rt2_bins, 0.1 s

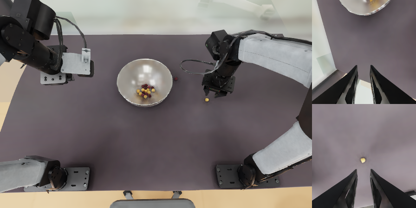R 287 -224 64, -2 0 -100, -35 -94 1, 31. L 290 254 190, 35 -3 -94, -94 -5 -35, 29. Camera -33 -2 617, 45 -2 -89, -2 -100 1

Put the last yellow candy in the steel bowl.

0 128 128 128 128 128 128 178 127 131 129 128 129 128 177
